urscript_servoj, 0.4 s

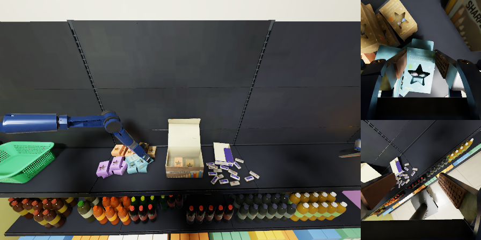R joints 98 -52 -153 -61 -147 -89, 245 -509 373, 55 -1 -83, -52 -78 -34, 75. L joints 7 43 -86 90 -51 162, 526 212 66, 27 -21 -94, -60 -80 0, 47. Torso joints 328. Base. Camera 14 -2 668, 85 0 -53, 0 -100 0
servoj([1.7058, -0.9021, -2.6763, -1.0639, -2.5570, -1.5574]) # right
rq_move(0) # right
servoj([0.1250, 0.7575, -1.5085, 1.5754, -0.8980, 2.8272]) # left
rq_move(95) # left
set_torso([0.328])
set_base([0.000, 0.000, 0.0000])

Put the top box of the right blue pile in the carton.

servoj([-0.0331, 0.8664, -1.4937, 1.6029, -1.0529, 2.4697]) # left
rq_move(109) # left
set_base([0.000, 0.000, 0.0003])
